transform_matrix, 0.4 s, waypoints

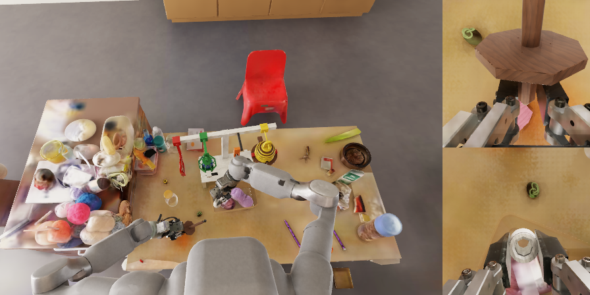R 400 32 138, -24 37 -90, 82 57 2, 27. L 284 184 69, 15 -58 -80, -98 -18 -5, 17. Camera 32 10 1451, 46 -1 -89, -4 -100 -1
right matrix: -0.521 0.818 -0.244 0.400 0.729 0.575 0.372 0.032 0.444 0.016 -0.896 0.138; gripper: 0.027
left matrix: 0.118 -0.982 0.149 0.284 -0.794 -0.183 -0.580 0.184 0.597 -0.050 -0.801 0.069; gripper: 0.017

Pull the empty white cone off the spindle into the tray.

right matrix: -0.539 0.803 -0.255 0.399 0.722 0.596 0.350 0.032 0.433 0.005 -0.902 0.092; gripper: 0.000
left matrix: 0.118 -0.982 0.149 0.284 -0.794 -0.184 -0.580 0.184 0.597 -0.050 -0.801 0.069; gripper: 0.000
